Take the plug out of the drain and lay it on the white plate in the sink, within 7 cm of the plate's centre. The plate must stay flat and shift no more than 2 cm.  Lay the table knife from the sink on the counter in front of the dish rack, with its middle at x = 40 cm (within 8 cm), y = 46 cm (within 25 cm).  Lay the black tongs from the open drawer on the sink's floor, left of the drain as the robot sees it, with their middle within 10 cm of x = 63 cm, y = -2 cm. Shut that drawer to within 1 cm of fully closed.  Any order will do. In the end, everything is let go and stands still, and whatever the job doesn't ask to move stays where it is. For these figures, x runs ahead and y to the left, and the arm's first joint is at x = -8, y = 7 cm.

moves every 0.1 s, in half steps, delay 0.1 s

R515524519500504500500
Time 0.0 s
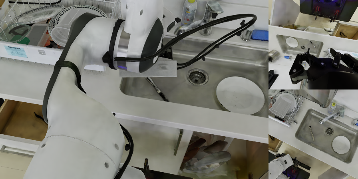C554 R513662385507597523400507503089e475606254

R532550541502506501500
R556586571504510501491
R575614591504514501491
R590632604502518501488
R596638612501520498495
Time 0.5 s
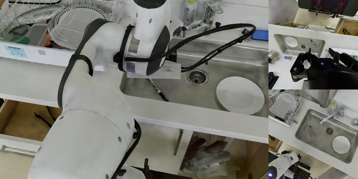C554 R520675396507596526400505508079e478599267

R598640614501520498490
R599640617501518498494
R602636620501518498490
R600632626502520501495
R597632631502520501490
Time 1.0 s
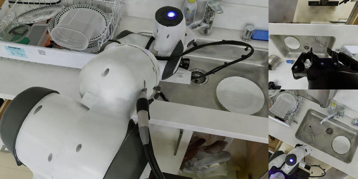C554 R537701414510596526402504520063e486591299

R596634635502518501495
R600636636502516499490
R601638636503514497495
R604640635503514497490
R601640636505514497495
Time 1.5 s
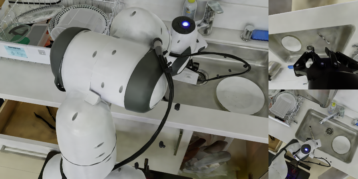C554 R552725434512596526405503532052e494598336

R600640636507514498490
R601640636507514498495
R601638636507514498490
R601638636508514500495
R596642635510516501491
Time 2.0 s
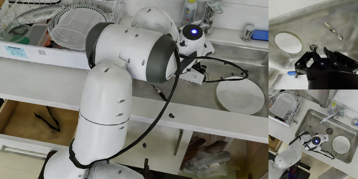C554 R567748452515595526408503540038e503618361

R591646631510518501500
R573642613510518501500
R558636601510516503500
R539606578507512504500
R527578562507510504500
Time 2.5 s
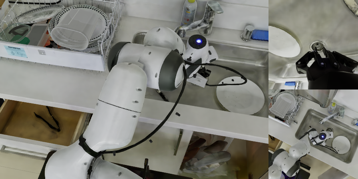C554 R581776469519594527413503549031e512647375

R518540545505508504500
R511514533505506506500
R506498523503504505500
R504492516
R501492511
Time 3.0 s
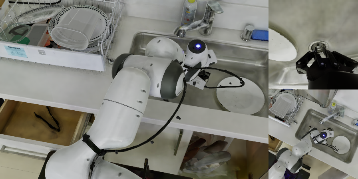C554 R583782474519594529414502551031e513659377

R500494506
R501498504
hold
hold
hold
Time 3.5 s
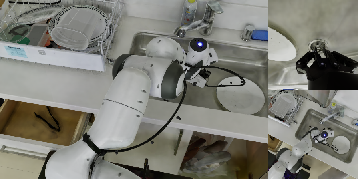C554 R583781475518594529414500552031e514659377

hold
hold
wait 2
R505518510
R511540518
R518556524
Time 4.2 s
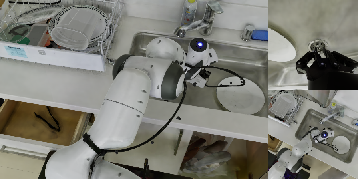C554 R583782476517594529414500552031e514663377

R521564527
R523564528
R522556525
R520546525
R518540522
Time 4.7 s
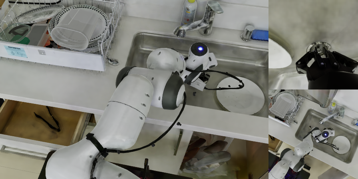C554 R584793479516594529415498552031e516675377

R518524516499498496469
R516514511499498496469
R515504506499498496472
R512500503499498496482
R507500504499498496486
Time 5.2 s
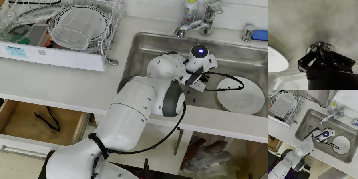C554 R586796481516594529415498552015e517682376

R507500504500498494486
R508500502499498496486
R508500502
R507500504
R507500504
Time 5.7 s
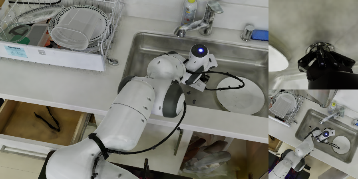C554 R586796481516595529414499551015e517683376

R507500504
R506488502
R506474502
R504462499
R504450499
R503434497
R501420496
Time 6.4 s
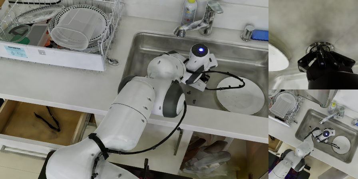C554 R586794481516594529414499551015e517680376

R497406491
R493392488
R491402483
R486420475
R484452470
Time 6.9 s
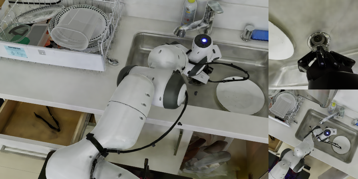C554 R588779483517594531415498553015e516670377

R482476470
R484490470
R485494475
R488492478
R489488482
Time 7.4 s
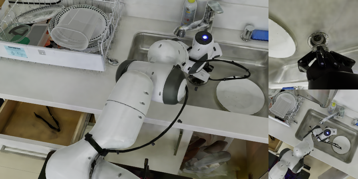C554 R587777482517594530415499552015e516664377

R490492478
R489504474
R491518468
R493528469495502503490
R494528477
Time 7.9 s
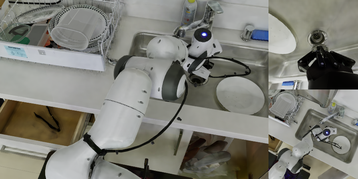C554 R586774481518594530414500551015e515660377

R497520489
R498508499
R500500508
R502498509
R502498509
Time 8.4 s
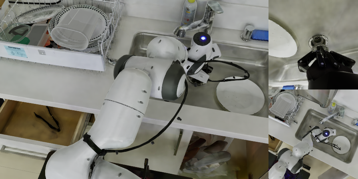C554 R585776478517594529414500551015e515660377

R502498507
R504498507
R503500505
R503500505
R501504502
R502504501
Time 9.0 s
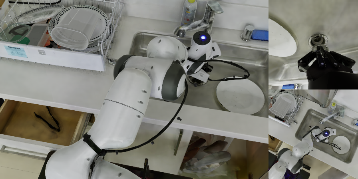C554 R585775479518594529414500551015e515660377

R502506501
R502506501
R524486484500502500490
R545468469500504500490
R577452445500508500490
R598438429498508499490
R612444412498508501490
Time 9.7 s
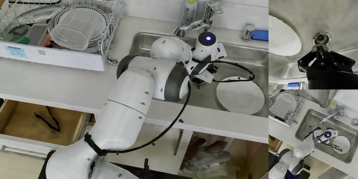C554 R596772475520593530417500555015e519659375

R611456401495508503490
R608474396494506505490
R601486398494506505490
R597494404496506505490
R597494412498506506490
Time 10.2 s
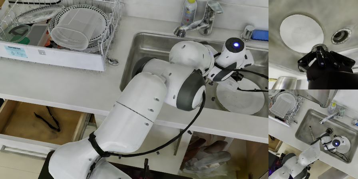C554 R621767457523593527421502561015e529656368

R580508434498504506490
R564524452
R533546479
R511562499
R497562510
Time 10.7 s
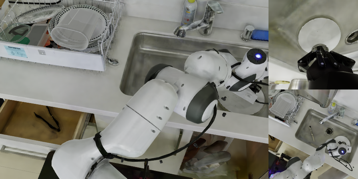C554 R634770445522594526423500564015e536660363

R494552513
R499532512501496498518
R502514509501498498518
R504502507502498499518
R504498507502498499509
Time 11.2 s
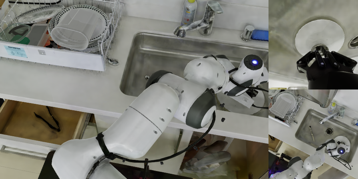C554 R633777446521594526423500563033e536666363

R503498505
hold
R499504502
R499504502
hold
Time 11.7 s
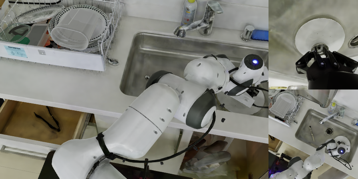C554 R633777446521594526422500563033e537667363

hold
hold
hold
hold
hold
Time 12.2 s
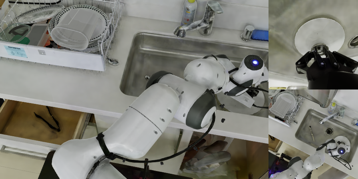C554 R633777447521594527422500563033e536666363

hold
R490470493
R482442484
R443426481496490499500
R402416477494480500500
R353436484490468499500
R318458488488460499500
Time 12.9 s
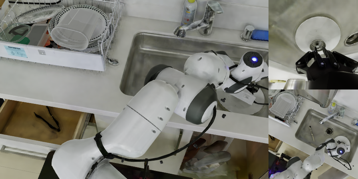C554 R628768449522593530417502556033e534656364

R298478486485454495500
R295488481483450493500
R300490476484450491505
R307488476484450491505
R313484476484448491500
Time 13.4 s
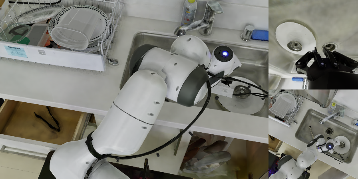C554 R594768454517593531405508529038e524640366

R317482477484448491500
R320482480486448490500
R324484483486448490500
R336488485483448493500
R348488486480446496500
